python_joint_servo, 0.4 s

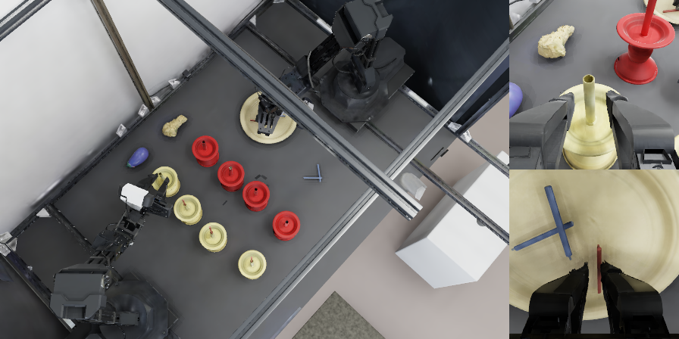R joints -25 3 48 -10 31 -139, 143 -208 18, 14 9 -99, -54 84 0, 10. L joints 42 2 63 29 -46 -13, 204 142 106, 34 -87 -37, -93 -36 0, 26. Camera -250 230 1462, 20 -20 -96, -72 -69 0
right.servo_j([-0.433, 0.055, 0.840, -0.177, 0.543, -2.429])
right.gripper.move(0.010)
left.servo_j([0.736, 0.031, 1.100, 0.505, -0.797, -0.224])
left.gripper.move(0.026)

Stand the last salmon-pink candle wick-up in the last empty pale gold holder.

right.servo_j([-0.424, 0.065, 0.842, -0.184, 0.532, -2.416])
left.servo_j([0.734, 0.036, 1.097, 0.502, -0.798, -0.222])
